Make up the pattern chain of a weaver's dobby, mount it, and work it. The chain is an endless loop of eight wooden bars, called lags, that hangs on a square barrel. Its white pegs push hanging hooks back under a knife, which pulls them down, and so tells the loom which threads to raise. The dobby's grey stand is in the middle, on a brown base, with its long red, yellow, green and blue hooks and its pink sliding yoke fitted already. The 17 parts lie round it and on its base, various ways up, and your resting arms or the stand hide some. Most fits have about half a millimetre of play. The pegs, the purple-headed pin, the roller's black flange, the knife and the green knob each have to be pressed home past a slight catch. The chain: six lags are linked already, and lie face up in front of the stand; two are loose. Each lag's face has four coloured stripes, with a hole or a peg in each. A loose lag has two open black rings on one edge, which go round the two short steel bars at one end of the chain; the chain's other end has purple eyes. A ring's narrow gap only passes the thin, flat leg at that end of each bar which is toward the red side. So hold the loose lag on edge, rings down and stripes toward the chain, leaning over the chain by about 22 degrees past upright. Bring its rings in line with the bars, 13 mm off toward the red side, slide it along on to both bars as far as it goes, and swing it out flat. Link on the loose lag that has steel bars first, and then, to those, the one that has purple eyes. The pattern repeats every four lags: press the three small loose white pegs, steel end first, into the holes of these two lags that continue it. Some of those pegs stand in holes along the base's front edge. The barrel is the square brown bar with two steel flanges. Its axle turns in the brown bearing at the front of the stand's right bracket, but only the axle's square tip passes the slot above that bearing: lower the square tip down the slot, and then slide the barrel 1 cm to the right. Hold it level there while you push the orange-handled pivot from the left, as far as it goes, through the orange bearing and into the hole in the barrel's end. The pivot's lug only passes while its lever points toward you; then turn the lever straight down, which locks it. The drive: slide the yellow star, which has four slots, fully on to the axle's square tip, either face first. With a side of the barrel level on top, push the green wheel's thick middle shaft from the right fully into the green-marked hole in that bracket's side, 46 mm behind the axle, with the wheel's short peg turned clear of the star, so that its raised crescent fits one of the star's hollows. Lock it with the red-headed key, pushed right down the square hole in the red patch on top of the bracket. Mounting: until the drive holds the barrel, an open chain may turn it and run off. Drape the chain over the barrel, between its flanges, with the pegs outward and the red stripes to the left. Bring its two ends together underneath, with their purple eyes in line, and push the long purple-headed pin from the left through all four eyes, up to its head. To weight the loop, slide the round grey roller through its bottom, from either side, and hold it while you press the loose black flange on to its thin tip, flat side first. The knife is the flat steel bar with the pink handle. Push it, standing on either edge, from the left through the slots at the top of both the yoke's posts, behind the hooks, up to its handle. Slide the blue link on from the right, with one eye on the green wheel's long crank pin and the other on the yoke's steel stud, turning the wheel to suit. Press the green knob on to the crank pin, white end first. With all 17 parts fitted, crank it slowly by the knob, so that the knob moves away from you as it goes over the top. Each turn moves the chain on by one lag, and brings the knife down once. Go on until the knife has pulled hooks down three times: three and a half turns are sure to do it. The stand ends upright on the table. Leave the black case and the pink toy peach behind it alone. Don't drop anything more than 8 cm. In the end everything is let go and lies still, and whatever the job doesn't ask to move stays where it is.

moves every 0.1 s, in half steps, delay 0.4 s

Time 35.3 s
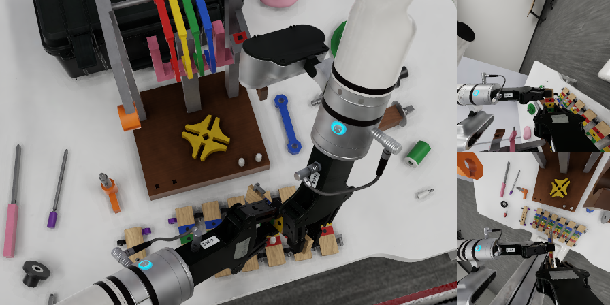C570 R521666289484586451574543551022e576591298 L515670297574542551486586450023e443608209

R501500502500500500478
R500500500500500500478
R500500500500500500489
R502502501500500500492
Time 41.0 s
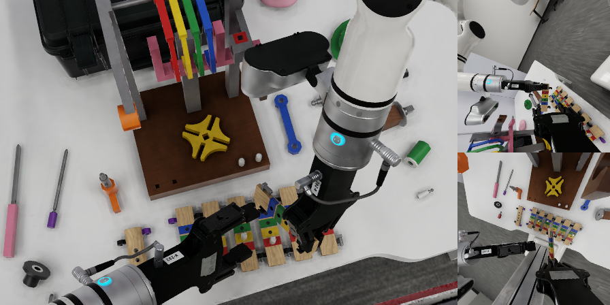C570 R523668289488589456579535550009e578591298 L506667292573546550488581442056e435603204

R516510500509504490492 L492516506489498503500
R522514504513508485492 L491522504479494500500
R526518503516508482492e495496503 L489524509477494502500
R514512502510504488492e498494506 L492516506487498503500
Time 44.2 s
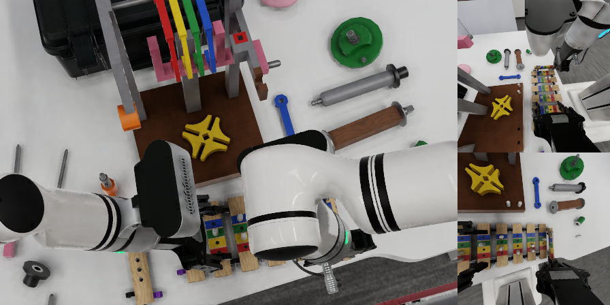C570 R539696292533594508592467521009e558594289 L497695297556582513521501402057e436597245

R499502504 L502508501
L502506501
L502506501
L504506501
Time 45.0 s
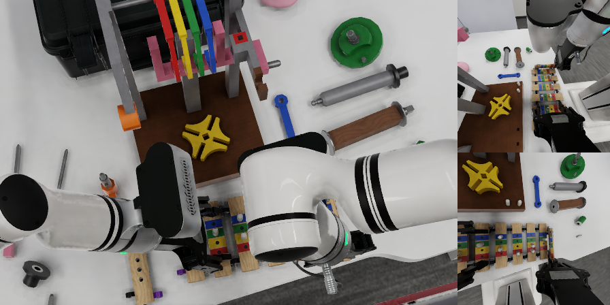C570 R539697292533594508592466521009e557593290 L497698297556582512521501402057e438598246

L502506501
L502506499
L501506498
L501506498
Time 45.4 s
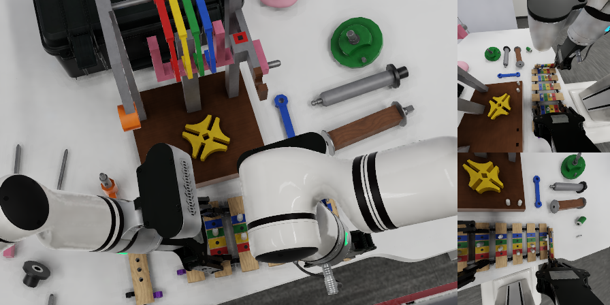C570 R539697292533594508592466521009e556592290 L498698297556582513521500402058e439599246

L501506498
L501506498
L499506498
L499506498
L499506498
R496500501500502500492 L499506498
R494498500 L499506498
R494498500 L499506498
R498500501 L499506498
R499500504 L499506498
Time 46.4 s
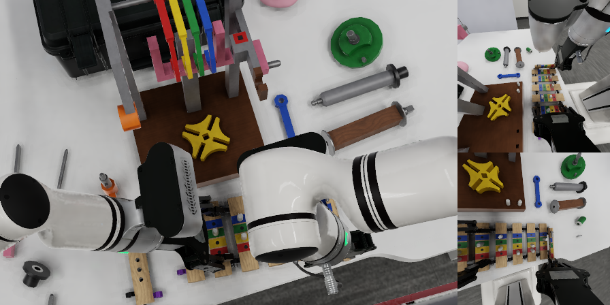C570 R539697292533594508592466521009e556592290 L498698297556582513521500402058e440599246

L499506498
R499500504 L499506498
L499506498
L499506498
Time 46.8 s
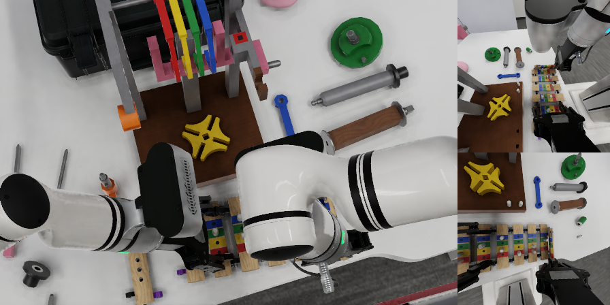C570 R538697292533594508592466521009e556592290 L498698297556582513521500402058e440599246

L499506498
R499500502 L499506498
L499506498
R501500502 L499506498
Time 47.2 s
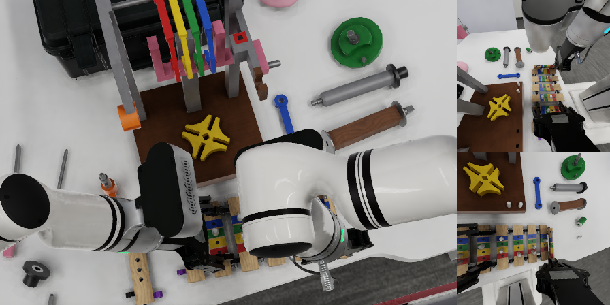C570 R538697293533594508592466521009e555592290 L498698297556582513521500402058e440599246

L499506498
R501500504 L499506498
L499506498
L499506498
L499506498
R499500504 L499506498
R499500504 L499506498
R499500504 L499506498
R499500504 L499506498
L499506498
L499506498
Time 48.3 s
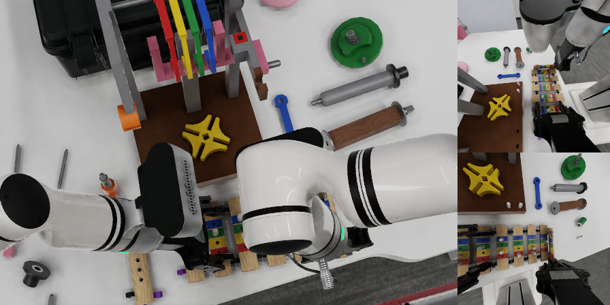C570 R538697293533594508592466521009e555592290 L498698297556582513521500402058e440599246

L499506498
L499506498
L499506498
L499506498
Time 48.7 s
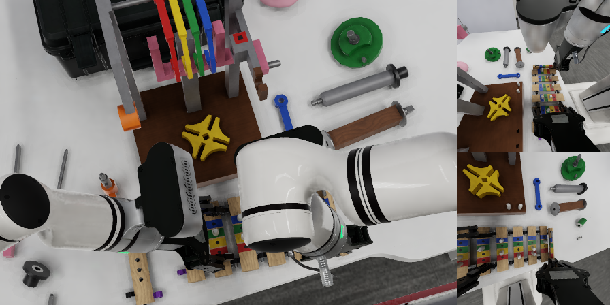C570 R538697293533594508592466520009e555592290 L498698297556582513521500402058e440599246

L499506498
L499506498
L499506498
R499500504501500498492 L499506498
R499500504 L499506498
R499500504 L499506498
R499500504 L499506498
R499500504 L499506498
R499500504 L499506498
R499500504 L499506498
R498500506 L499506498
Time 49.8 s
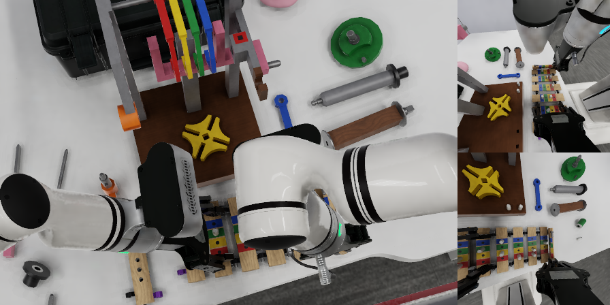C570 R538697294534594508592466520009e554591290 L498698297556582513521500402058e440599246

R499500504 L499506498
R499500504 L499506498
R499500504 L499506498
L499506498
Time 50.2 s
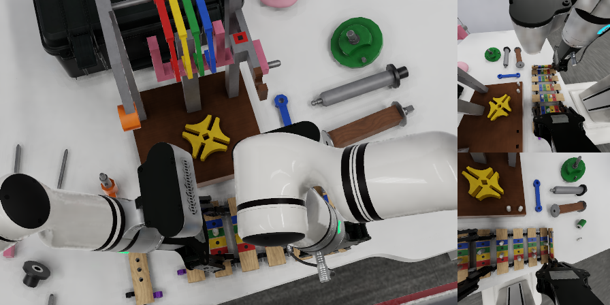C570 R538697295534594508592466520009e554591290 L498698297556582513521500402058e440599246

L499506498
L499506498
L499506498
L499506498
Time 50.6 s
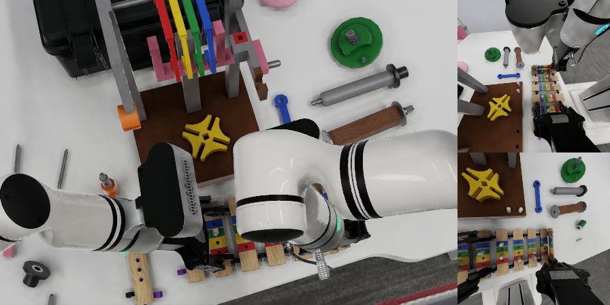C570 R538697295534594508592465520009e555591290 L498698297556582513521500402058e440599246

L499506498
L499506498
L499506498
R501500502499500512492 L499506498
R502500501495500526492 L499506498
R506500502492502535492 L499506498
R506500502491502539492 L499506498
R506500502491502541492 L499506498
R506500502491502541492 L499506498
R506500502492502535492e613506484 L499494498
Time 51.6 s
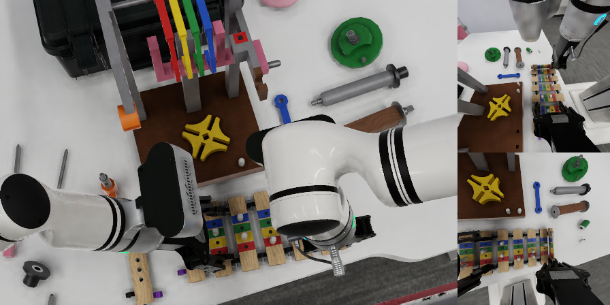C570 R538697295523597506595476521009e565591295 L498698297556582513521500402058e440599246

R506500502494502529492e591508474 L499482498
R509502498495504526492 L498474499
R509500498496504513492 L496484501
R504500499496502513492 L498484501
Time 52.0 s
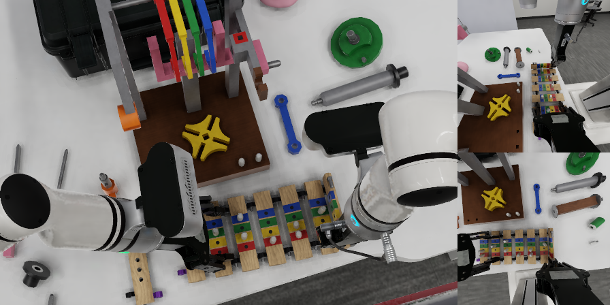C570 R538697296495600500597505522009e588590299 L498698297556582512521500402058e439599246

R502500499495500517492 L498478501
R509502498495502517492 L498474501
R508502500497504510514 L498486501
R506502500498504501510
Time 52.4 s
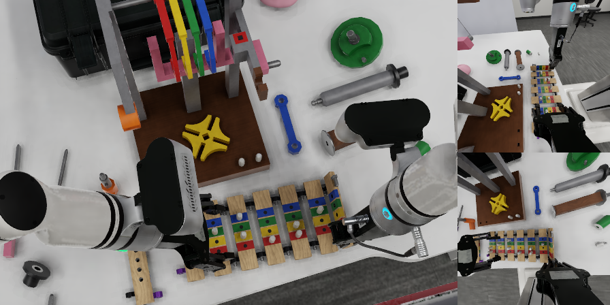C570 R539697296480598497596520521009e602590295 L498694297556582512521500402058e436597246

R504500499498500499508
R501500498
Re502506494
Re502506492
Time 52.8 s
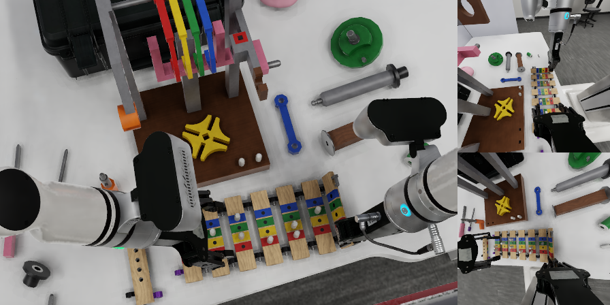C570 R539697296471595495593530520014e607589293 L498690297556582512521500402058e433595245

R502500494
R502500494
R507494498
R515488500
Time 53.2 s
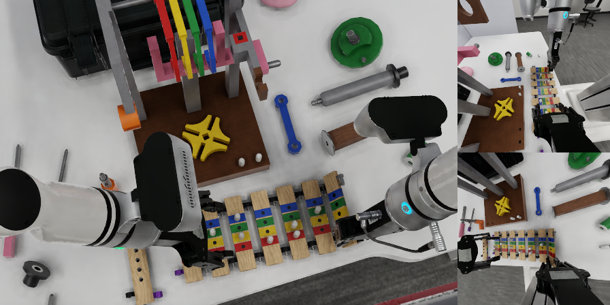C570 R539697297470595495593530521018e607589293 L498690297556582512521500402058e433595245

R518486501
R518488501
R515488500
R515490500
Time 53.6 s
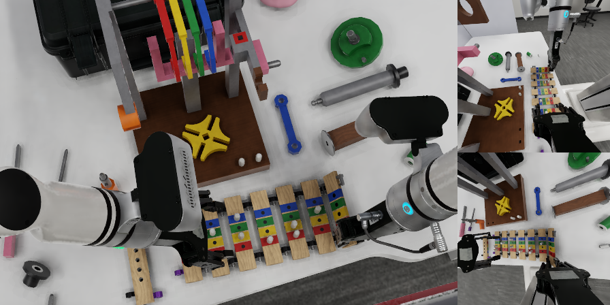C570 R540696296470595494593530521018e608589293 L498690297556582512521501402058e433595246

R509494498
R509494498
R509492496
R511492499
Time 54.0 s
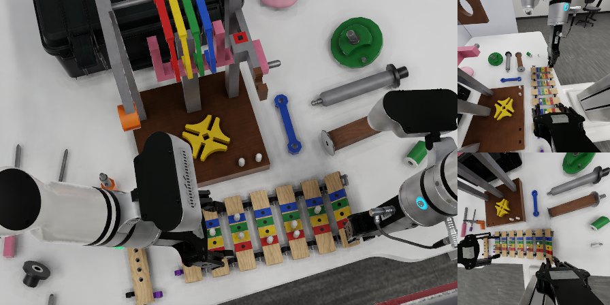C570 R542694297470595495593530521018e611587293 L498690297556582512521501402058e433595246

R511494499
R509494498
R509494496
R507496498
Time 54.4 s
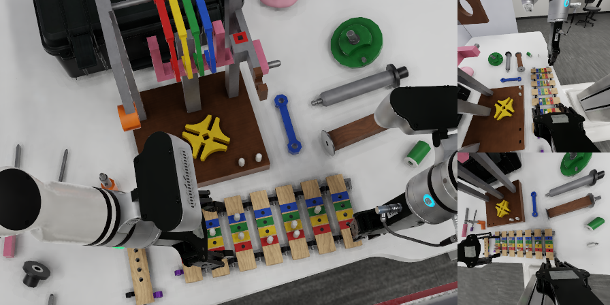C570 R544692297470595495593530521018e613585293 L498690297556582512521501402058e433595246

R507496498
R507496498
R507496498
R507496498
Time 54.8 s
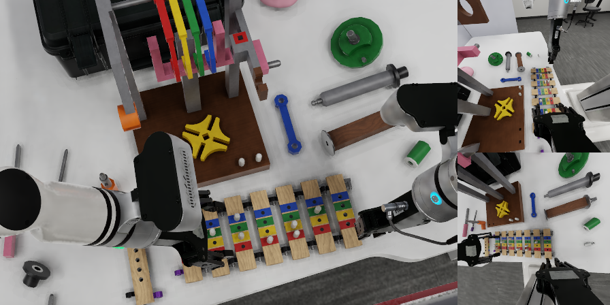C570 R545691298470595495593530521018e614584293 L498690297556582512521501402058e433595246

R507496498
R507496498
R507496498
R505494497
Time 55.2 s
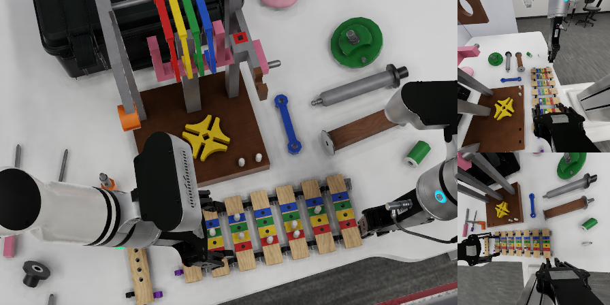C570 R546690298470595495593530521018e615583293 L498690297556582512521501402058e433595246

R507496496
R507496496
R505498497
hold
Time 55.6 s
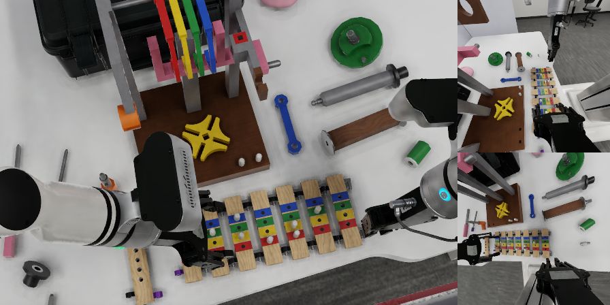C570 R547690298470595495593530521018e615582293 L498690297556582512521501402058e433595246

hold
hold
hold
L496488493491488504483
